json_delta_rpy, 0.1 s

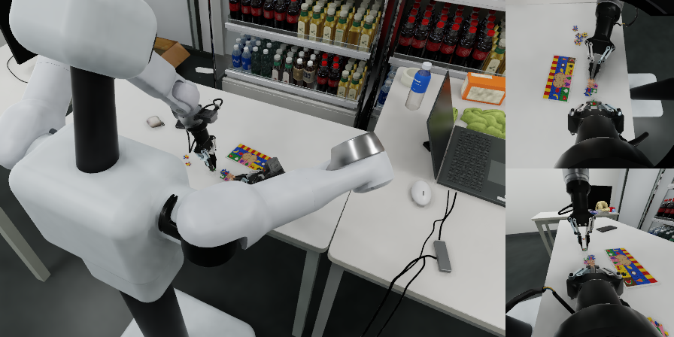R 471 5 9, 21 84 -49, 97 -24 0, 10. L 466 93 25, 0 -24 -97, -100 -3 1, 18. Camera -308 -466 978, 62 32 -71, 46 -89 0

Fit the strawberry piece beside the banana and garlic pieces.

{"left": {"position": {"x": -0.4, "y": -4.2, "z": -0.4}, "rotation": {"roll": -0.3, "pitch": 0.0, "yaw": -1.3}, "grip": 0.17}}
